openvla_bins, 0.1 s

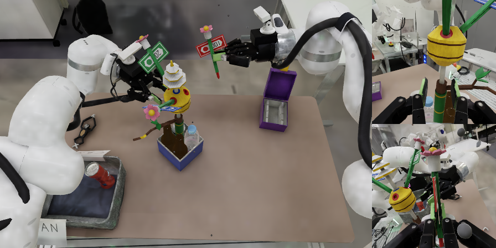R 91 -201 793, -99 15 1, -9 -69 72, 9. L -68 -84 821, 75 57 -34, -66 63 -40, 43. Camera 952, 0 -51 -86

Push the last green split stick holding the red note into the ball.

127 130 119 131 115 127 0 127 129 128 130 131 128 121
